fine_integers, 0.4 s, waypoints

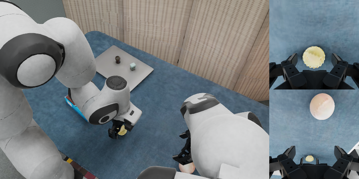R 326 -98 126, -9 49 -87, -98 -19 0, 85. L 307 159 22, 0 0 -100, -100 -6 0, 76. Camera -62 -162 943, 51 34 -79, 56 -83 0
32635,-9802,12642,-21284,17509,5599,8478,30674,15899,2200,-22840,21546,51,7562

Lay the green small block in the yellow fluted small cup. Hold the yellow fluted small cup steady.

32633,-9837,12634,-21283,17509,5599,8496,33080,16837,7524,-22813,21519,6,7592
